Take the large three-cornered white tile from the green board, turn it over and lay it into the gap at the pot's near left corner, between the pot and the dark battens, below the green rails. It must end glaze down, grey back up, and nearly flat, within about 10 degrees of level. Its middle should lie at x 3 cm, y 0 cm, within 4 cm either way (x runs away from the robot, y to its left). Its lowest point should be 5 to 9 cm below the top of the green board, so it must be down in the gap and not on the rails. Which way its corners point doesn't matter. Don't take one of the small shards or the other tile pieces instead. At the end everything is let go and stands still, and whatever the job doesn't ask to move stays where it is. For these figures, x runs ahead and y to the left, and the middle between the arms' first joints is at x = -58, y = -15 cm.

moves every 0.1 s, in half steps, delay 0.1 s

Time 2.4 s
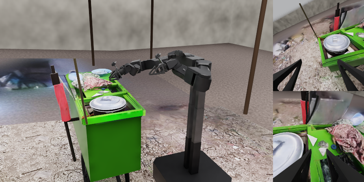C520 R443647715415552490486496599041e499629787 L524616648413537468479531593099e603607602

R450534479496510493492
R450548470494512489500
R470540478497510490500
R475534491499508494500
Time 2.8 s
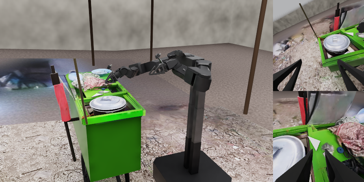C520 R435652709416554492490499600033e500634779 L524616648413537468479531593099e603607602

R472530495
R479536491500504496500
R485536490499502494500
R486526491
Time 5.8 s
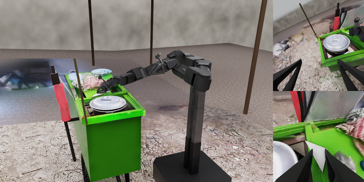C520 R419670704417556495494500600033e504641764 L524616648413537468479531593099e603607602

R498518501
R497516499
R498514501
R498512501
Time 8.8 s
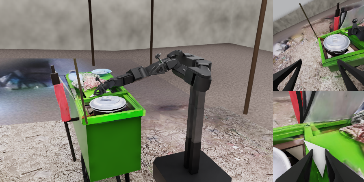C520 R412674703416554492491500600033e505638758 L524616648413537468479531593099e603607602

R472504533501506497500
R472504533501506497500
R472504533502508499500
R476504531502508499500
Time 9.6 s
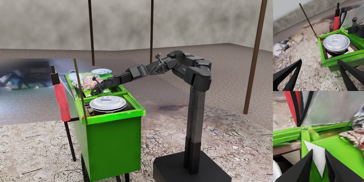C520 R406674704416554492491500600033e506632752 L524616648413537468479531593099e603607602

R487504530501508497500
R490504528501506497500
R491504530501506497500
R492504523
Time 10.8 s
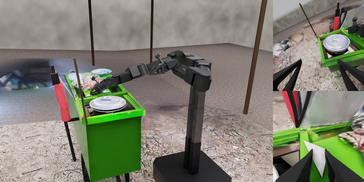C520 R405674705417555493492501600033e506629749 L524616648413537468479531593099e603607602

R494506519
R493504520
R494504519
R494504522
R494504519
R494506519
R494506519
R493506517
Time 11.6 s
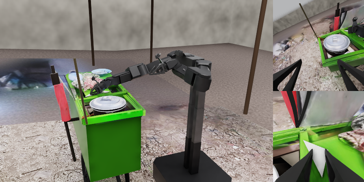C520 R405674705417555493492501600033e506629749 L524616648413537468479531593099e603607602

R493506517
R495506521
R498504517
R496506514
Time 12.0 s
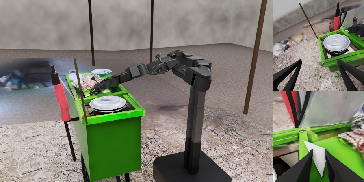C520 R404674706417555493492501600033e506629749 L524616648413537468479531593099e603607602

R495506512
R498506517e498506505
R499504514e498508508
R500506504
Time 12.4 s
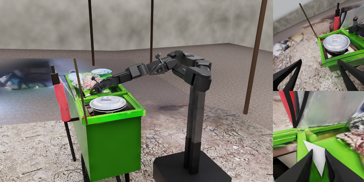C520 R404674707416555494493499600033e506629749 L524616648413537468479531593099e603607602

R500504504
R500504504
R500504504
R498504505
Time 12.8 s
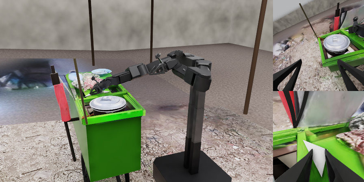C520 R404674707416555494493499600033e506629750 L524616648413537468479531593099e603607602

R498504505
R497504506499496498500
R495506507500488496500
R492504518501486497500
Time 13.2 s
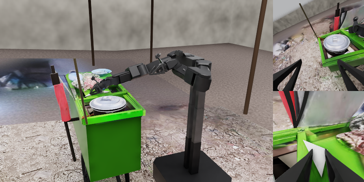C520 R404674707417556492490500600033e505630752 L524616648413537468479531593099e603607602

R492504527501488497500
R490506533504486498500
R486506542504488500500
R485506544504490498500
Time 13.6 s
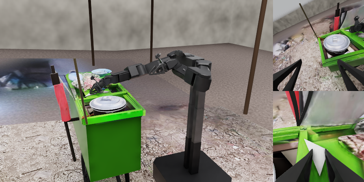C520 R403673708420557481479502598033e503632761 L524616648413537468479531593099e603607602

R485506544505492497500
R485506544505494497500
R487504543505494497500
R486504546506498499500
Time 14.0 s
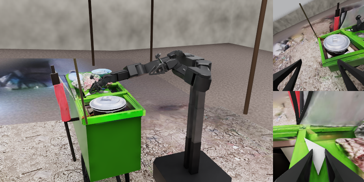C520 R402674711423559474470502595033e501632767 L524616648413537468479531593099e603607602

R485506547504498500500
R486506542504496498500
R486506542504498498500
R486506542
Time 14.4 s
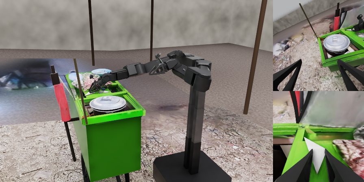C520 R401674714426559470464502593033e501632770 L524616648413537468479531593099e603607602

R486506542506506499500
R487506539506506499500
R488506536506506499500
R488506536504506500500
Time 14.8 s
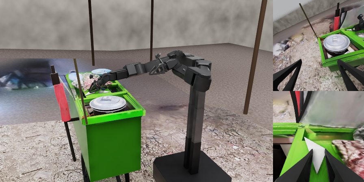C520 R401674714426560469463502593033e501632771 L524616648413537468479531593099e603607602

R490506535504506500500
R489506533504506500500
R490506533504506500500
R489506531504504500500
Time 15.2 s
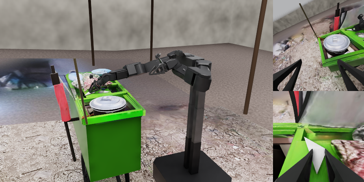C520 R401674715426560469463502593033e501632771 L524616648413537468479531593099e603607602

R489506531504504500500
R489504531504506500500
R489506531504506500500
R491506530504506500500
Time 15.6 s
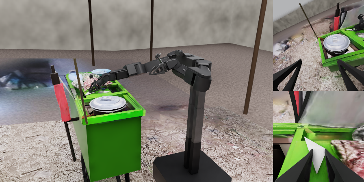C520 R401674715426560469463502593033e501632771 L524616648413537468479531593099e603607602

R490506528504506500500
R492506527504504500500
R492506527504504500500
R492504527504504500500
R492506527504504500500
R492504527504504500500
R492504527504504500500
R492504527504504500500
R492504527504504500500
R492504527504504500500
R493506524506500494500
R495506521508496489500
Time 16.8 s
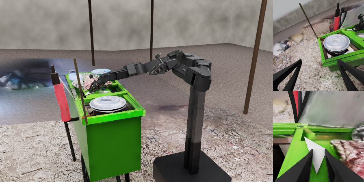C520 R401674715427560469463502593033e501631771 L524616648413537468479531593099e603607602

R492506532509498488500
R490508540511498487500
R500508541510496485500
R509508545512502484500
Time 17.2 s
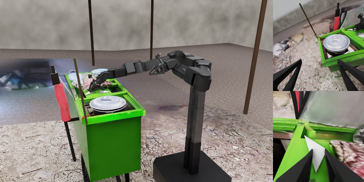C520 R401674717434568466456502590033e500627769 L524616648413537468479531593099e603607602

R516508537509496488500
R519508531510492490500
R521506523510490490500
R523506517510490490500
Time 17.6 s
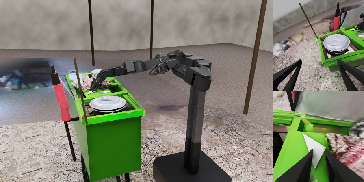C520 R404674723443576469454502589033e499627775 L524616648413537468479531593099e603607602

R524506514510492490500
R520506512510494493500
R517506507508494493500
R516506505508492493500
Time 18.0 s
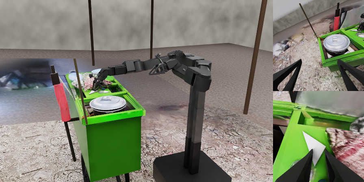C520 R409674725450581470450502587033e499627780 L524616648413537468479531593099e603607602

R515506508508494493500
R516506509508494493500
R514506509507494496500
R506506506506496499500
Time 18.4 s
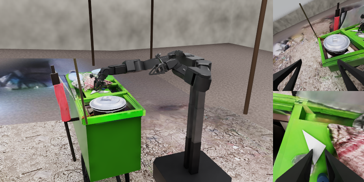C520 R411674726455584470448502585033e499627782 L524616648413537468479531593099e603607602

R503506505
R502506504
R502504504
R502506504
R502506504
R502506504
R502506504
R502506504
R502506504
R502506504
R502506504
R502506504
R508506511
R514506517
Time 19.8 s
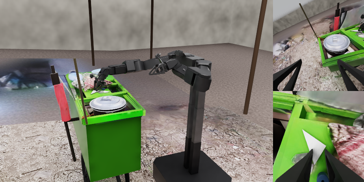C520 R412674726456585470447502585033e499627783 L524616648413537468479531593099e603607602

R517506523
R517506523
R510506515
R505506509
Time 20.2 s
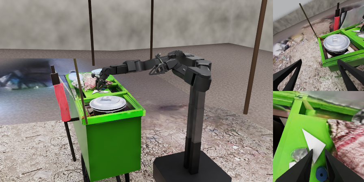C520 R415674729456585471446501584033e499629788 L524616648413537468479531593099e603607602

R501496506
R501486506
R500470504
R497456504
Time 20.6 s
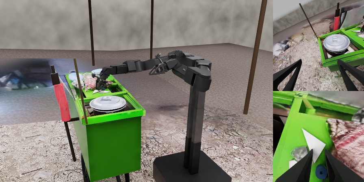C520 R416674729457586471446501584033e500630790 L524616648413537468479531593099e603607602

R494446501
R490440499499500507500
R482444487497514515516
R475446475495528521516
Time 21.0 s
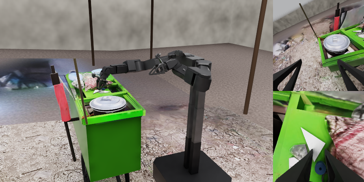C520 R416674731458587474450502587036e499629789 L524616648413537468479531593099e603607602

R483452457498528522526
R489460438497526520518
R492466431495524521526
R487466443497528520518
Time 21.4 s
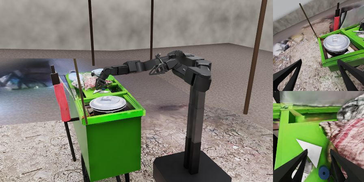C520 R413672729445582486475500597067e500630783 L524616648413537468479531593099e603607602

R482468458499532519525
R480466463498530517517
R486458466496516514510
R486456478498506513507
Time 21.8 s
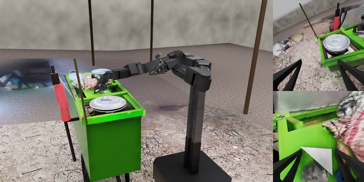C520 R412675722438579498496499600094e501632770 L524616648413537468479531593099e603607602

R481456490498504513506
R485462492499504510500
R490466482499502510500
R490470481499502510500
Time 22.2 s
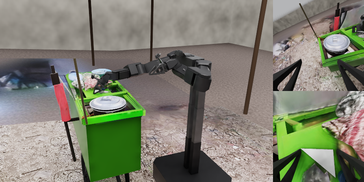C520 R411676722436577501501500600099e501632767 L524616648413537468479531593099e603607602

R491474480499502507500
R493474483499500507500
R493472488499498507500
R495472487
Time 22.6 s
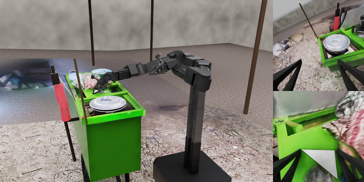C520 R410676722435576502503500600099e502631765 L524616648413537468479531593099e603607602

R495472487
R495472487498498505500
R494474489
R494474489
R494474489
R494476489
R497480490
R498482492
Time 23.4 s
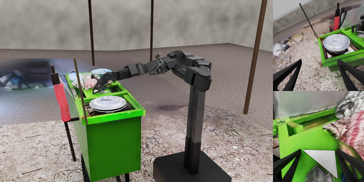C520 R410675721434575502502500600099e502631764 L524616648413537468479531593099e603607602

R498490496
R499496498
hold
hold
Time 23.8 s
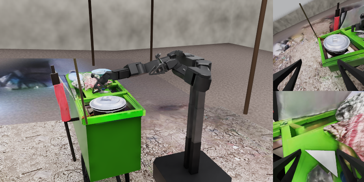C520 R409673720433575501502500600099e502630764 L524616648413537468479531593099e603607602

hold
R496506502501500497500
R494510506502500495500
R492514511502504495500
R494518515500506496500
R499524512500504496500
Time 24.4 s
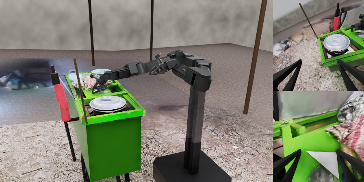C520 R408674720434575501501499600099e502628761 L524616648413537468479531593099e603607602

R502524508
R503520505
R502516504
R503516505
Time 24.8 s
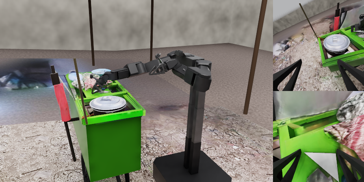C520 R408675720434575502502499600099e502628760 L524616648413537468479531593099e603607602

R503516505
R504514503
R502512504
R502510504
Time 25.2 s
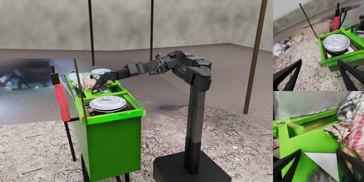C520 R408675721435576502502499600099e502628760 L524616648413537468479531593099e603607602

R502508504
R503506501
R503506501
R501508502
R501506502
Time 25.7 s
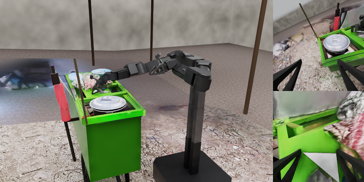C520 R408676721435576502502499600099e503628760 L524616648413537468479531593099e603607602

R502508504
R500506504
R501506502
R501506502
R501506502
R501506502
R501506502500500500494
R502504499500500500494
R502506504502502499488
R502504504501502497488
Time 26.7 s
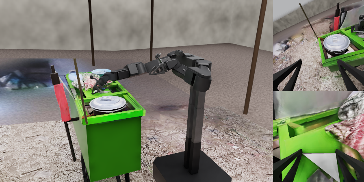C520 R408676720434575501501500600093e503628760 L524616648413537468479531593099e603607602

R501504506501502497488
R499504507502502499494
R499504507502502499494
R500504509501502497494
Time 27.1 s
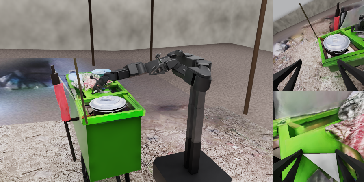C520 R408676720434575501501500600092e503628760 L524616648413537468479531593099e603607602

R499504507501502497504
R500504509
R500504509
R499504507
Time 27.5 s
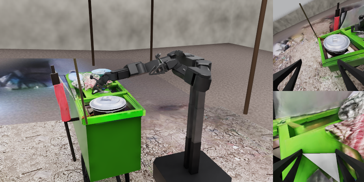C520 R408676720435576501501500600092e503628759 L524616648413537468479531593099e602607603

R500504504
R499504507
R499504507
R499504507
R499504507
R499504507
R499504507
R501504506
R500482504 L491506512504500503492
R501458497 L480512527506500503492
R506430490494500501500 L472526540507504501488
R508404485486500503500 L469530539506504499493e439484522
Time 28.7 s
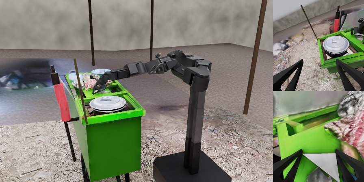C520 R410676721440580502504500600092e502627760 L522616650412535469478528593089e599607604

R496406480487494509500 L480524522e466476516
R505404472479496507500 L481512524502502499492
R520394466469500501500 L478500526506502506492
R512394471474496507500 L478508526
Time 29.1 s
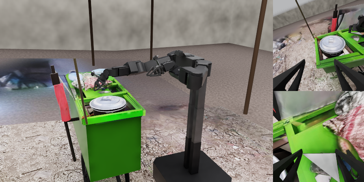C520 R414668719444583496508510599092e501627766 L519620655411536471479523595078e590605607

R515402469473498505500 L476516527504502500492e457490521
R528410460466500500500 L475518529508500502492e453492526
R533416452462500500500 L471520539505502502488
R536428453461502499500 L469514539505504504493
